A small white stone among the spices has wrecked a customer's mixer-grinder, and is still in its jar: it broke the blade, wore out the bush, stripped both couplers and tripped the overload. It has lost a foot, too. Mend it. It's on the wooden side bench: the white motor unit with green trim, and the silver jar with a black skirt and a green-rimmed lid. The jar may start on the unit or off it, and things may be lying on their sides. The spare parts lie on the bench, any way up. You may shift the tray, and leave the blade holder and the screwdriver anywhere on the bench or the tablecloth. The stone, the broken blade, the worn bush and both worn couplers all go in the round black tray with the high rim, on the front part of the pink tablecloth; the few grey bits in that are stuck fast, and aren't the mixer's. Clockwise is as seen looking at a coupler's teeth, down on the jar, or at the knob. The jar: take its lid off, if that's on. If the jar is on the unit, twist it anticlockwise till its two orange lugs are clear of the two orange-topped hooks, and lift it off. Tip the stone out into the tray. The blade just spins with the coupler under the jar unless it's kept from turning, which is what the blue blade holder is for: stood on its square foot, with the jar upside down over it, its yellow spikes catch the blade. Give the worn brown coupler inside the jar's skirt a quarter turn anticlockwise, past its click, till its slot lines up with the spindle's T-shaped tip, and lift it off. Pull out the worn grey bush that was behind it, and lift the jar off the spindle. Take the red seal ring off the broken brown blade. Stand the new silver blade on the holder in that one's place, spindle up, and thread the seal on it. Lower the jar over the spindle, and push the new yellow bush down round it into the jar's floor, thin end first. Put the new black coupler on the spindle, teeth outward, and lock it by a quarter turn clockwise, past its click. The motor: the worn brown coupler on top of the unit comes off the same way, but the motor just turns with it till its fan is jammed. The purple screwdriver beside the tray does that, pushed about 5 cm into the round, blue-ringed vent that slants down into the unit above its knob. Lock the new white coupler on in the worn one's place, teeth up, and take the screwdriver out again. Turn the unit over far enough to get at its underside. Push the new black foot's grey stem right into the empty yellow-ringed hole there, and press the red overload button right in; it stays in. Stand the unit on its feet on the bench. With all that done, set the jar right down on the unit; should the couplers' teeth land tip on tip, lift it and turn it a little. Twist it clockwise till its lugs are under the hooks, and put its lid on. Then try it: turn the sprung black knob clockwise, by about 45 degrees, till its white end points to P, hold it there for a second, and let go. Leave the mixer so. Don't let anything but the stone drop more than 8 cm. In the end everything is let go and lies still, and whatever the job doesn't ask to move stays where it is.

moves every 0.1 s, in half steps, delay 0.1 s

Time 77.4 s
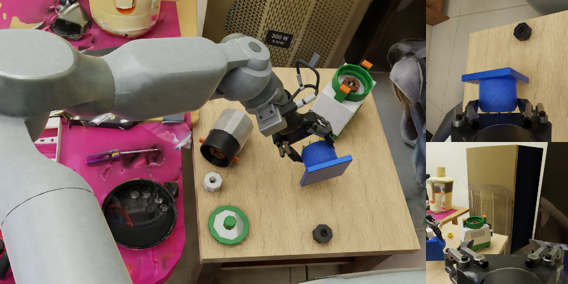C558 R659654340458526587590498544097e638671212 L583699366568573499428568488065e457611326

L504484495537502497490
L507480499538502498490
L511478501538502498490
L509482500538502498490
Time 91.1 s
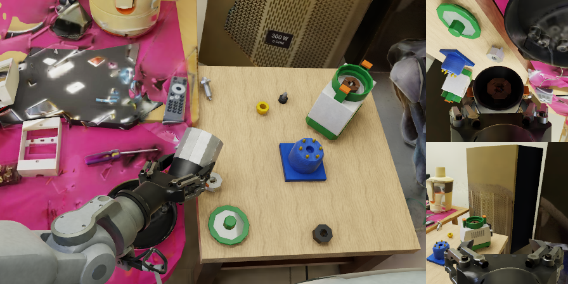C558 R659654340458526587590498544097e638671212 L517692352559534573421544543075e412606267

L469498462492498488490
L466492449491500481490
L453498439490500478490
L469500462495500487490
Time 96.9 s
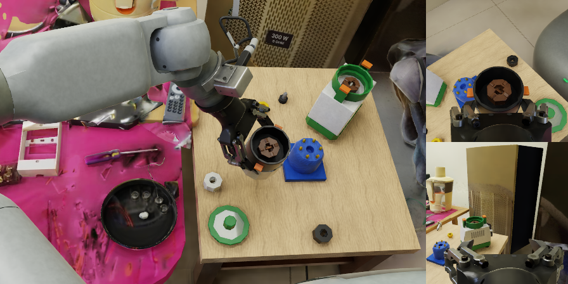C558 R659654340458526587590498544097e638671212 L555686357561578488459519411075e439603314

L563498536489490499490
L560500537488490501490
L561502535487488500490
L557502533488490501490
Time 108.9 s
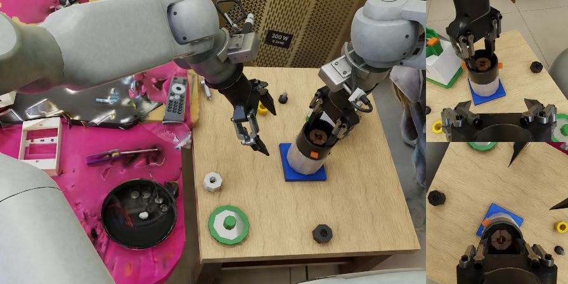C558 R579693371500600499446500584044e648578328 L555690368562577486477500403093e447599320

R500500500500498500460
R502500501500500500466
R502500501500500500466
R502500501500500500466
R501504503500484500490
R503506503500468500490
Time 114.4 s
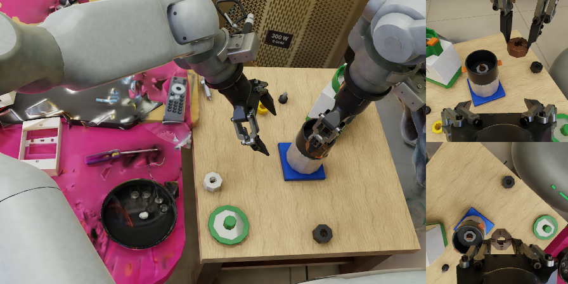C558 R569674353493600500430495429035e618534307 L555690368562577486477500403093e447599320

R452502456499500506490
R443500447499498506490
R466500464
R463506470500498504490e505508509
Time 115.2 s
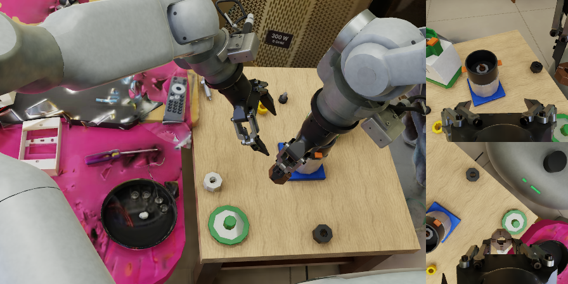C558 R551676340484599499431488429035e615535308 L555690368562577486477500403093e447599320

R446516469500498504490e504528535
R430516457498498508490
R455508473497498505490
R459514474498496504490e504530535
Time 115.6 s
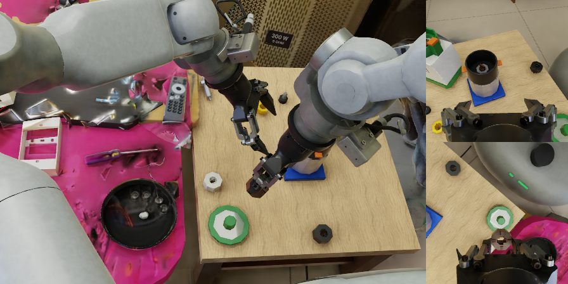C558 R541679334481598498431486429035e614538314 L555690368562577486477500403093e447599320

R446520473499498506490e507544547
R428518465498500510490
R455510479
R457516483500498504490e501544540
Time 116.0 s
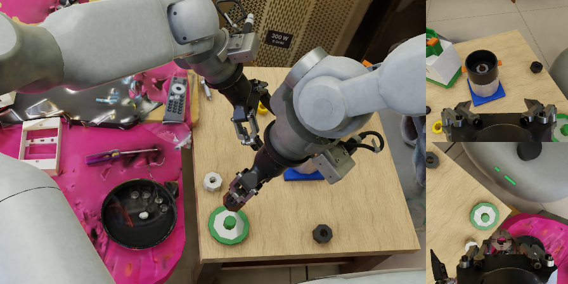C558 R531683329478597498432483429035e612546322 L555690368562577486477500403093e447599320

R443524485501500507490e503564556
R426526475498498510490
R453512487
R458520491500500504490e495558540
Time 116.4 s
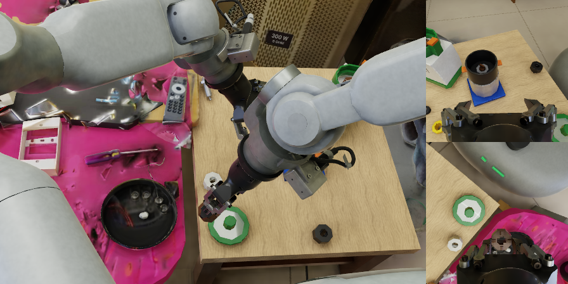C558 R521687326474597497433480429035e609555329 L555690368562577486477500403093e447599320

R444530496499500506490e496580551
R430536490498500510490
R454518499
R461526499e492566532
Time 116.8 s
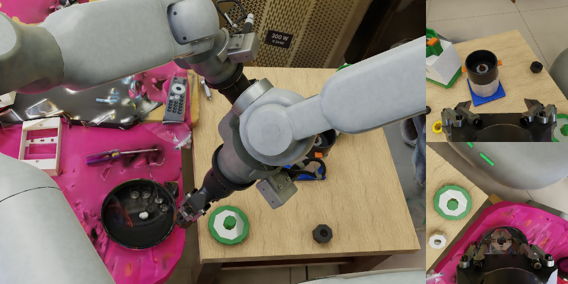C558 R511694326471596498433478429035e606569337 L555690368562577486477500403093e447599320

R448536507500500504490e493592539
R434542505498500510490
R459522508499500506490
R476528504e501564518
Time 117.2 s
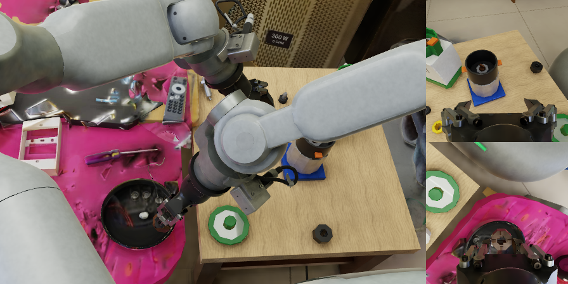C558 R503700326467595497434475429035e604580341 L555690368562577486477500403093e447599320

R480538506e509582519
R479540502498502504490
R481528507
R490516502e510548507
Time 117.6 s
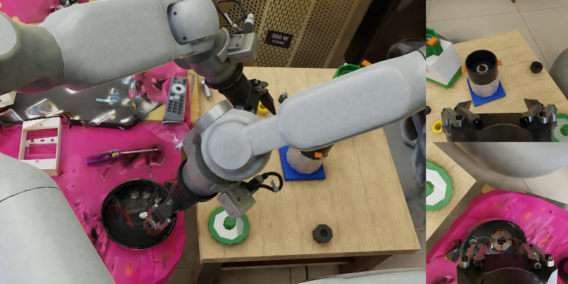C558 R499707327467594497435474429035e603591344 L555690368562577486477500403093e447599320

R497516501e519554507
R496514500
R496514505
R498512504e514540502
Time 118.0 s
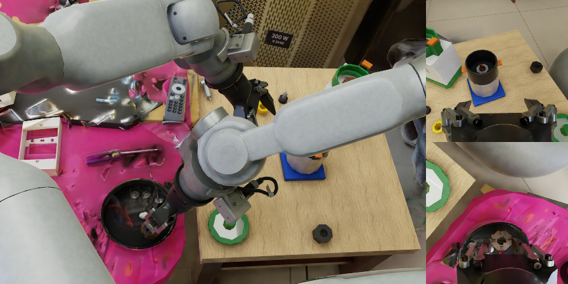C558 R499711327467594497435474429035e605599344 L555690368562577486477500403093e447599320

R499512502e519546502
R497508501
R497506505
R498510504
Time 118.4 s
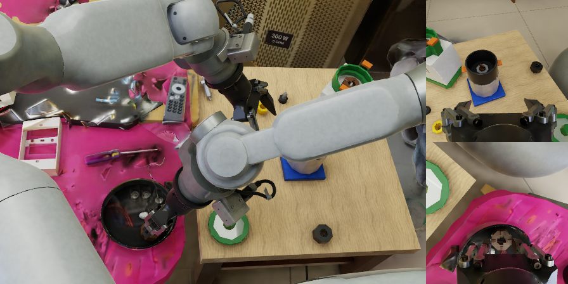C558 R499713327467594497435475429035e606605344 L555690368562577486477500403093e447599320

R499508502e514534498
R501506503e514532498
hold
R497496505
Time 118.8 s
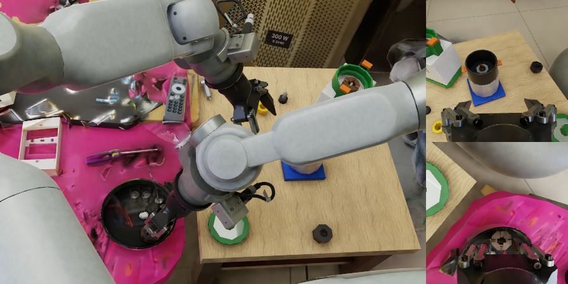C558 R499714327467594497435474429035e607609344 L555690368562577486477500403093e447599320

hold
hold
hold
hold
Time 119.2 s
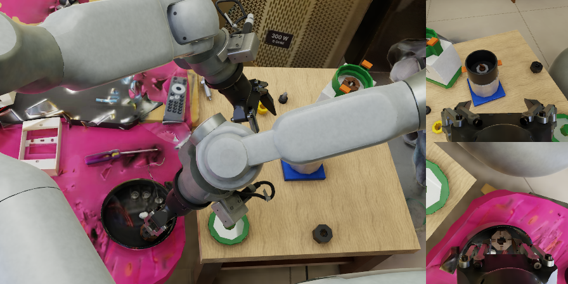C558 R499714327467594497435474429035e607609344 L555690368562577486477500403093e448598321

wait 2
R500500500500500500514 L512474503507506508460
R500500500500500500508 L524446505512514517460
R500500500500500500506 L531438503512516517460
R511470501 L535452505513518519469
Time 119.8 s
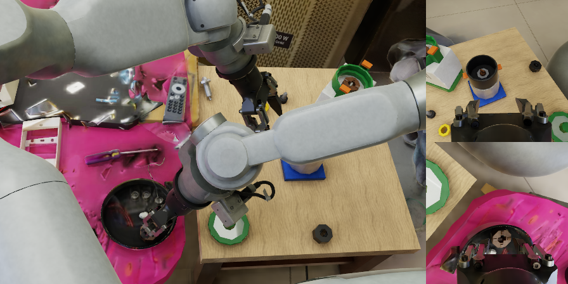C558 R499713327467594497434475429042e610608344 L559681369553584486469504405048e455591324

R522440501e538478498 L540462509514522522481
R538436509503500508500e574482492 L546472510514524522491
R552452511505502513500 L537486515512520521500
R557466511505504513500 L529494513509516519500
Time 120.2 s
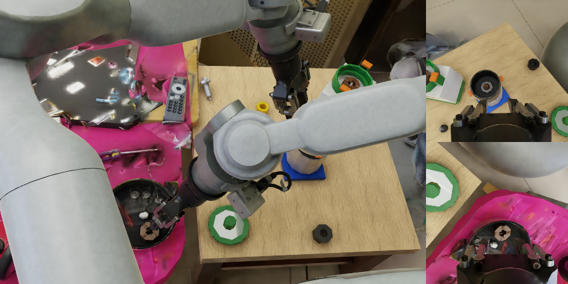C558 R506704330463593499435473429042e619605343 L567677370539591487454506411034e467584328

R559474510505502513500 L525504514508514517500
R567478513506502511500 L524512515508514517500e560502517
R576482517506506511500 L525514512507516519500e565506517
R550488510505504509500 L523506506503510508500
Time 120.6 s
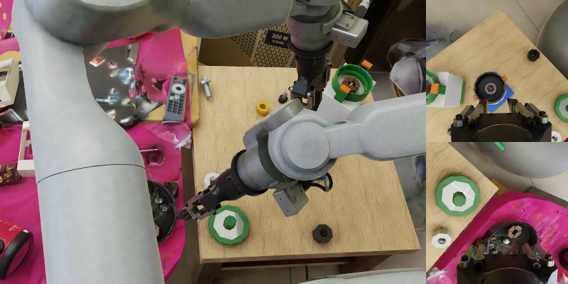C558 R517699333454589505437471428042e637604337 L571679371525596488444504417034e480581331

R552490506504504506500 L523516506503510508500
R559484510506502507500 L519534511505512513500
R574482516506504507500 L526546505505516518500
R550490510 L512532508503510512500
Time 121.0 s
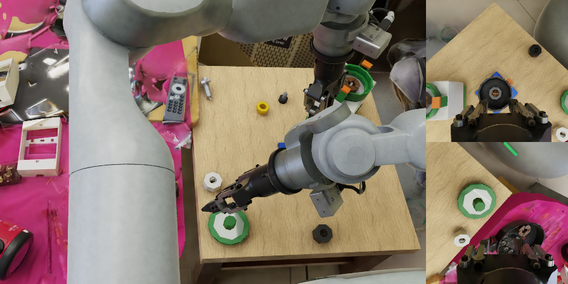C558 R528696336450586509437471428042e652603329 L576684372516598488436501423034e490583333

R550490510502504501500 L504514506
R560484512504502500500 L503500503
R572480516506504501500 L504496502
R549488509 L503496503
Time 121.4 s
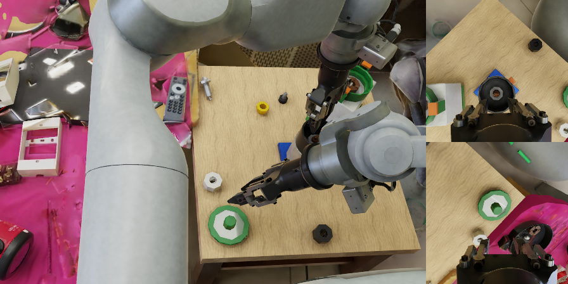C558 R540693339449585513436473428042e663600320 L576686373513598489435500424034e494586334

R549490507e537476458 L504496502
R560484512503500499500e541470449 L504496502
R573484518504504495500
R549490507 Le495512502
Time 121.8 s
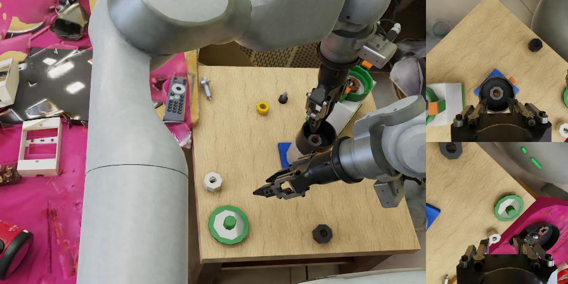C558 R552689343451586516434475429042e673597309 L577686373513599489435500424034e494586334

R547488508 Le495512502
R559484512502500496500
R570482519504504495500e535480439
R545488512e520476461
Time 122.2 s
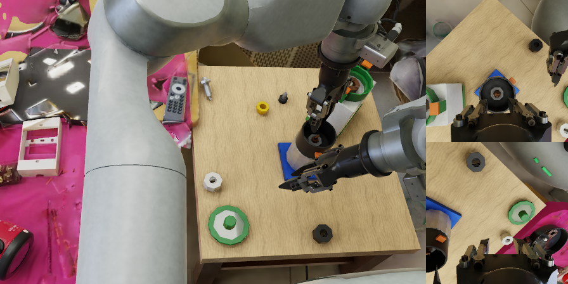C558 R562686346452586518433478429042e679595300 L577686373513598489435500424034e493587334

R549492507498502495500
R560488508496500494500
R569480523501502494500
R548488516e514486465
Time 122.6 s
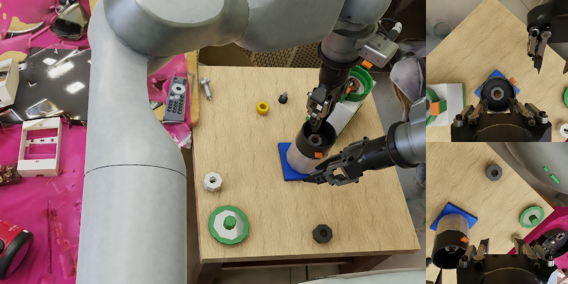C558 R574683348456588518432481429042e683591291 L577686373513598489435500424034e493587334

R546488515497502497500e506474472
R563490511494500493500
R574486521495500491500
R553496509494500493500e488434488
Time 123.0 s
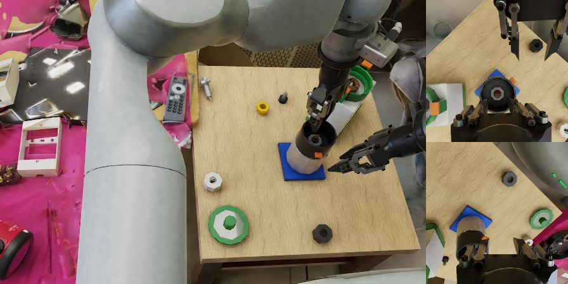C558 R583679351459590516432482429042e683585286 L577685373513598489435500424034e493587334

R554500507491500491500
R564492510488498492500
R571486522489498491500
R555494514493500492500e470434504
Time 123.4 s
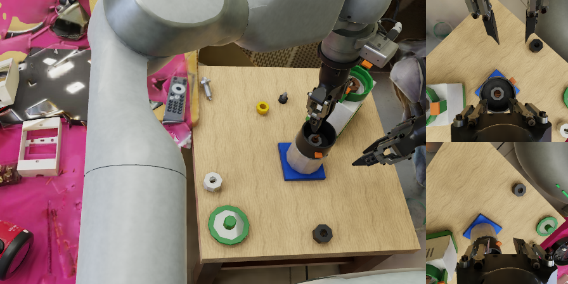C558 R594677353462592509433480429042e680573284 L577685373513598489435500424034e493587334

R545494512492498494500
R543496507489496495500
R540492514493498497500e468452512 Le495510502
R532494508493500497500e463444514 Le495510502
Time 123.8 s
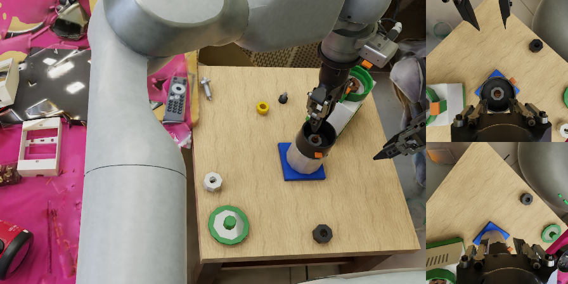C558 R601676355463593503434477428042e676565286 L577686373513599489435500424034e493588334

R532496506494500495500
R523498506495498497500
R517496506e463456514
R514498504496500498500e453446516
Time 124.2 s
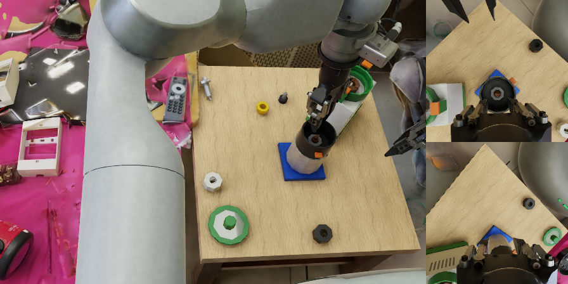C558 R605675356464593500435475428042e671558288 L577686373513598489435500424034e493589335

R520500500495500496500
R517498501
R514498502496500498500e460464515
R510498502e448454518
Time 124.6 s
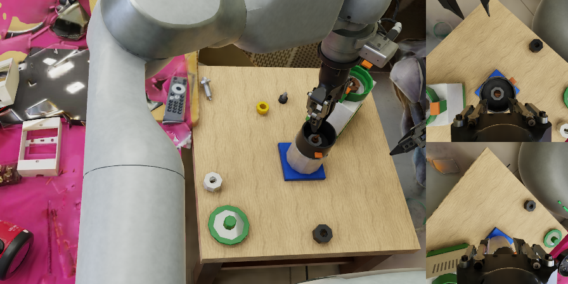C558 R607674357464593498435473429042e665552290 L577686373513598489435500424034e493589335

R513500501
R506502496
hold
hold
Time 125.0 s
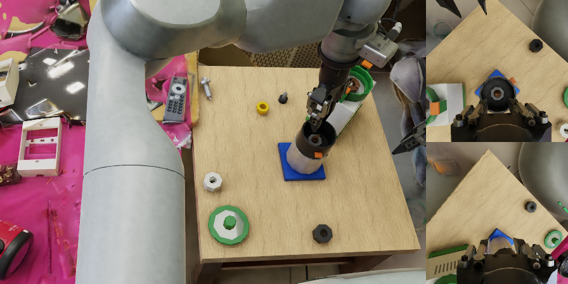C558 R609674357466594497434474429042e660548292 L577686373513598489435500424034e493589335

hold
L501518498500508500500
L504532495500514500500
L503538493500512500500
L502528496500508500500
L498524499
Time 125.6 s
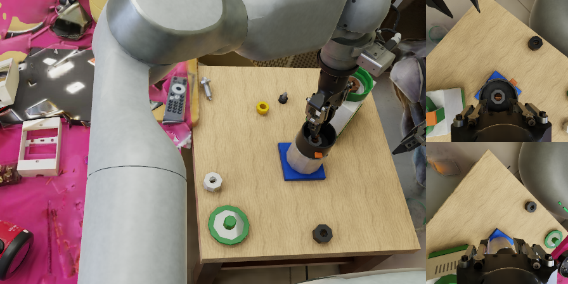C558 R609674357466594497434474429042e660547292 L577691372513598488429501429034e494592335

L502520496
L504514495
L503512497
L503512497
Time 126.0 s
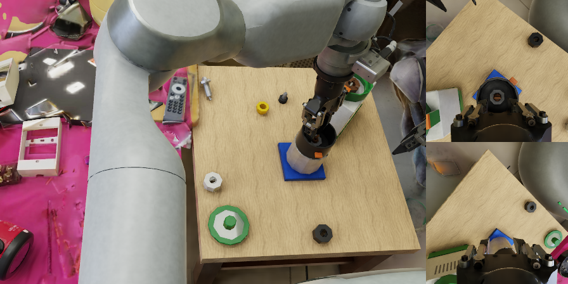C558 R609674357466594497434474429042e660547292 L578695372513598488429500430034e494596336

L503514497
L503514497
L503510497
L501506498
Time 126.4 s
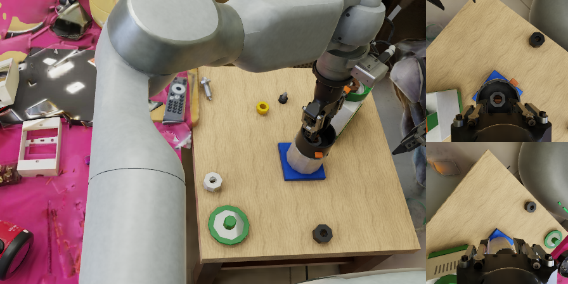C558 R609674357466594497434474429042e660547292 L578696372513598488429501430033e494597336

L499504497
hold
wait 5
R477510507514500504540 L500502500499500502467
R454522514525502507540 L500502500499500502467
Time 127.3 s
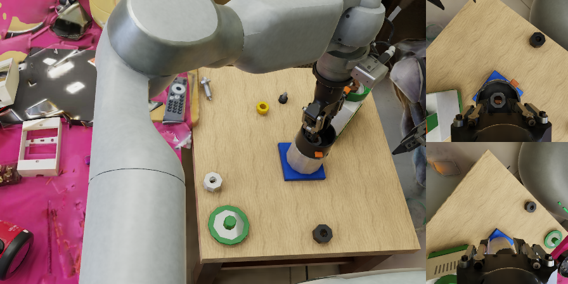C558 R608675359466594502434477428052e661548291 L578697371512599488429500430026e494598336

R440528505527504508540e516512490 L504468500498500499474
R440526505525504507525e512512497 L502438501501500498474
R461518498515500505513 L505440504501500498474
R461518499515500505505 L495444497501498498490e489452495
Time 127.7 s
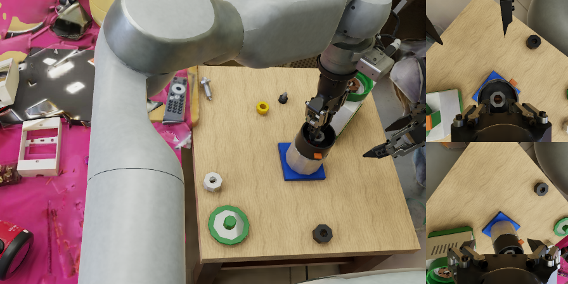C558 R597680361462590520433488427095e664551290 L578688371512598487429500430026e492594335

R455520512524502505500 L485438493500494500490e480444491
R458518500517502506500 L480446500
R461516498513502506500 L464472488502492501490
R461516508518502504500 L445480477502488501490
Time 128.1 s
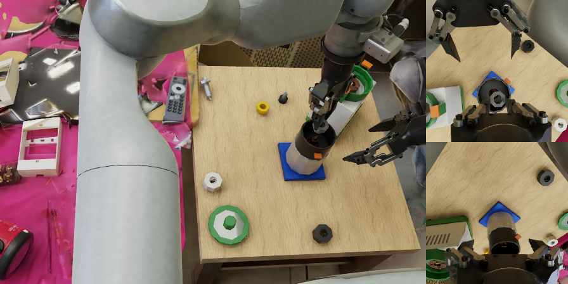C558 R590683364460585534432497427096e666555292 L572680369512599489433500425026e485587333

R456520504520502505500 L435478474500486500490
R472512498512500503500 L438484467500488500490
R489504495 L438492467501488498490e431462473
R498498504 L436494466500488500490e435458470
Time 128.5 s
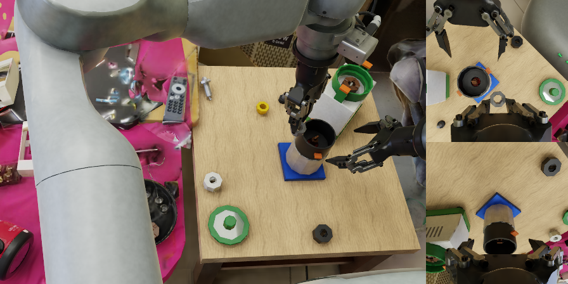C558 R585685363459582539431500427096e667558295 L561677364515598490441501420026e473584330

R498498504 L426502470501488503490
R498498504 L428506469502488501490
L431508468500488500490
L434510467499488502490e444476463
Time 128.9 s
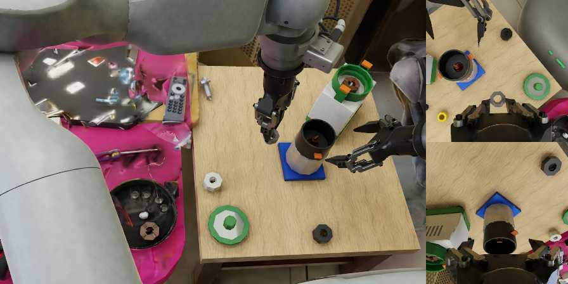C558 R585685363459582539431500427096e667558295 L547677359515599492448501414026e459579323

L432512466499488502490e448472460
L428512469501488503490
L431514468500488500490
L433516469500490500490
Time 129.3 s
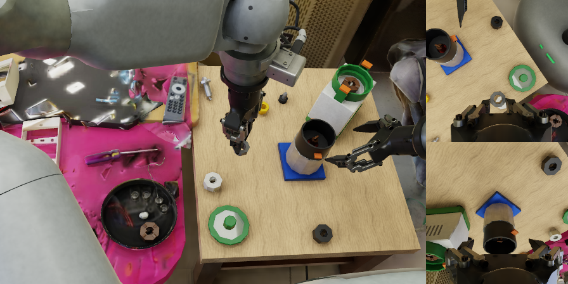C558 R585685364459582540431501427096e667558295 L533680353515599493457501410026e448576315

L433516469500488500490e448488454
L433516469500488500490e452486451
L431518468500488500490
L433520469500488500490
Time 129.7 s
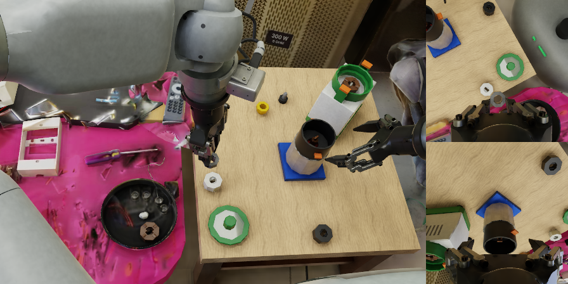C558 R585685364459582540431501427096e667558295 L520683348516599495464501407026e437576306

L435522470500488500490
L436522471500488500490e460498448
L435524470498488499490e463496447
L436526471498488499490
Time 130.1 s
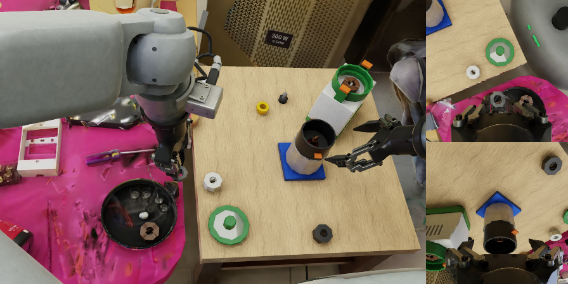C558 R585685364459582540431501427096e667558295 L506687342517599496473501404026e427578295

L436532472500486500490
L438532472500486500490
L442536473498486499490
L444538474498486499490
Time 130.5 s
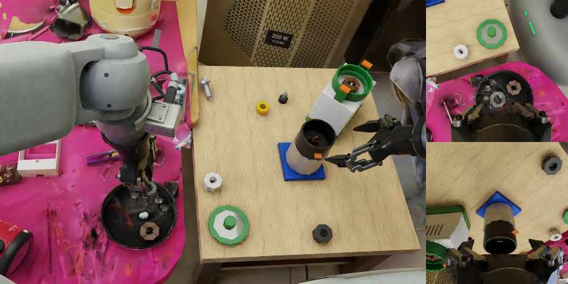C558 R585685364459582540431501427096e667558295 L492695337517599498484501401026e419582283

L446540475500488500490
L468526483500492500490e488502473
L483530490e498496495
L485538493500496500490
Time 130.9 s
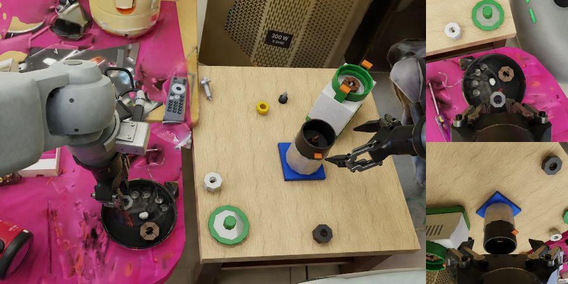C558 R585685364459582540431501427096e667558295 L487700334517598500488502401026e416585278

L483542490
L485534495
L489520499
L494518499
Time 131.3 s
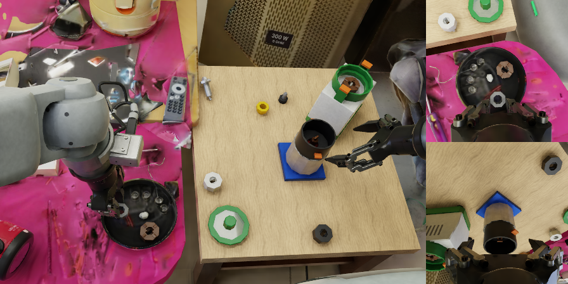C558 R585685364459582540431501427096e667558295 L484707332517598499490501401026e416586278

L497518501
L497518501
L497516501e508490512
L497514501e508488512
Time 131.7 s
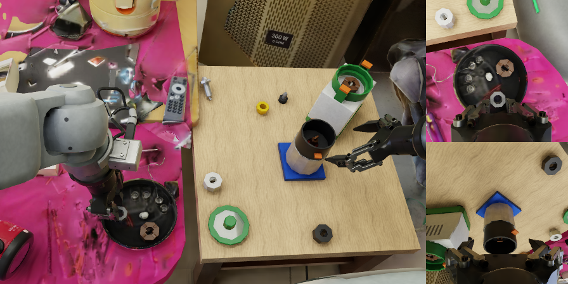C558 R585685364459582540431501427096e667558295 L484711332517598499490501401026e417586280

L496512500
L497510503
L497512501
L497510501
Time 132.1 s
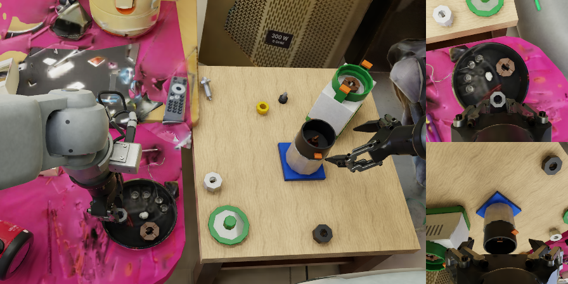C558 R585685364459582540431501427096e667558295 L484712333517598499490501401026e418586281

L498504499
hold
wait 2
R490518507498516499500 L497502501500498500514
R483534514498532499500 L499500502500498500508
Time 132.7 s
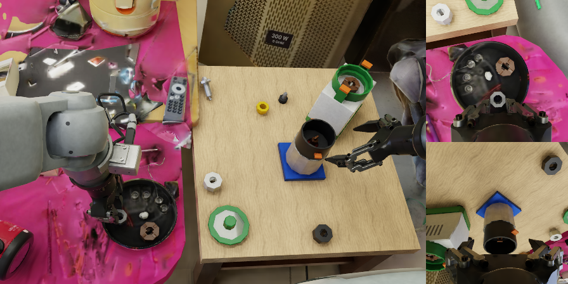C558 R586686366462582542427501432096e666559298 L484713332517598499490501401027e417586281

R468540507499532502500 L495478502500498500506
R465538508499532502500 L491456500
R475524502497518501500 L495468502
R476520504500506500500 L496474500
